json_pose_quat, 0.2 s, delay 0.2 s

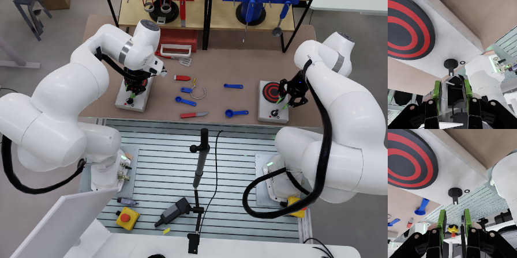R 225 -354 107, -28 32 -91, -76 -66 0, 31. L 253 296 108, -25 34 -91, -80 -60 0, 36. Camera -303 9 1130, 36 1 -93, 4 -100 1
{"right": {"position": [0.225, -0.354, 0.107], "rotation": [0.090, -0.888, 0.405, 0.197], "gripper": 0.031}, "left": {"position": [0.253, 0.296, 0.108], "rotation": [0.097, -0.872, 0.438, 0.195], "gripper": 0.036}}

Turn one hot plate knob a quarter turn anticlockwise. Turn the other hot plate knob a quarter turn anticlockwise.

{"right": {"position": [0.220, -0.349, 0.091], "rotation": [0.090, -0.888, 0.405, 0.198], "gripper": 0.032}, "left": {"position": [0.250, 0.303, 0.092], "rotation": [0.098, -0.872, 0.438, 0.195], "gripper": 0.028}}
